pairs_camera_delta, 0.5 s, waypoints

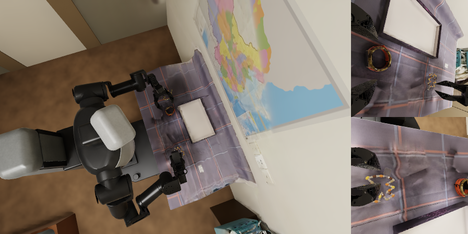R -1 268 1247, -13 -28 95, 96 -26 6, 28. L -58 -73 1304, 42 77 48, -84 53 -11, 84. Camera 1309, 0 -22 -98

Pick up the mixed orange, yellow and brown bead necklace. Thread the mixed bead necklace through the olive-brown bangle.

R: position x=-3 y=-4 z=+24 rotation rx=-1.2 ry=+0.0 rz=-1.5 grip=-14 | L: position x=+10 y=+18 z=+14 rotation rx=+0.0 ry=+0.1 rz=+0.1 grip=-5
